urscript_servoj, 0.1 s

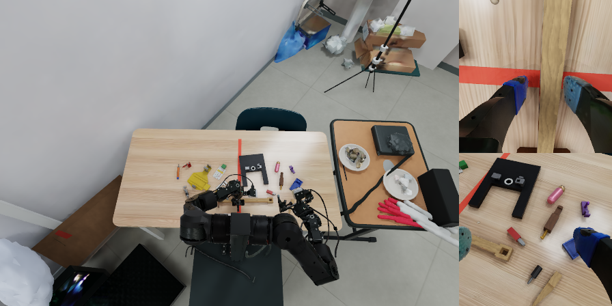R joints -46 42 17 106 34 23 -1, 236 -233 173, 80 36 -47, 41 -91 0, 94. L joints -34 -11 71 66 -24 -29 60, 237 -9 15, 2 -15 -99, -100 -6 -1, 33. Camera -160 24 1328, 46 2 -89, 4 -100 0
servoj([-0.7984, 0.7395, 0.2900, 1.8553, 0.6009, 0.3984, -0.0194]) # right
rq_move(0) # right
servoj([-0.5964, -0.1884, 1.2396, 1.1573, -0.4264, -0.5130, 1.0556]) # left
rq_move(164) # left

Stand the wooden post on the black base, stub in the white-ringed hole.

servoj([-0.5920, -0.1811, 1.2486, 1.1469, -0.4174, -0.5126, 1.0440]) # left
rq_move(255) # left
